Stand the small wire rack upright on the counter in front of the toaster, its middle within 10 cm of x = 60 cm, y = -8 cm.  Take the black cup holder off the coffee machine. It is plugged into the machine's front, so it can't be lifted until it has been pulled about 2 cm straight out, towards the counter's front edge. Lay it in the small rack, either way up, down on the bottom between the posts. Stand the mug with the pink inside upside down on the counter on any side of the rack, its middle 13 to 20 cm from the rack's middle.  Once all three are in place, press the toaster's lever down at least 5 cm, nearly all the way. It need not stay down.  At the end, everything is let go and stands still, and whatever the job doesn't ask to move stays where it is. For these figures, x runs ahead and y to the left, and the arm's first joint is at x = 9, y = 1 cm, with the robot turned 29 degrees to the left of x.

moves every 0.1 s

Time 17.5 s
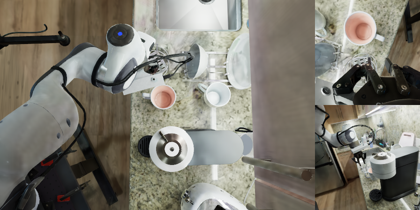C583 R484749308510599491402508480040e414627229

R491511559508533507500
R492511555508531506500
R493511551507529506500
R496511543506524505500
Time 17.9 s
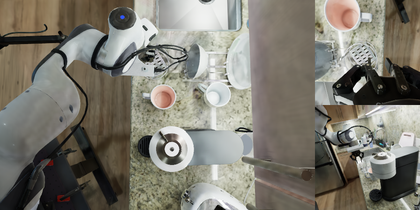C583 R479749323503600496400504509040e415632235

R498511536505521504500
R501510527504516503500
R503510520503512503500
R504509513502508502500
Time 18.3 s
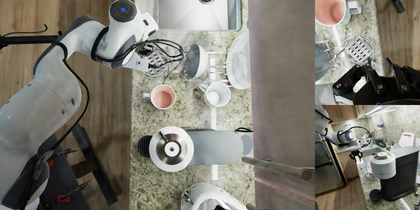C583 R478750329501600499403501522040e416636238

R505508509501505502500
R505508506501504502500
R505508506501503502500
R504508505501503501500
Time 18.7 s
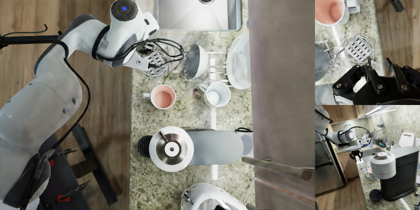C583 R478750330500600499403501524040e416637238

R504508505501503501500
R504507504
R503505503
R502503502
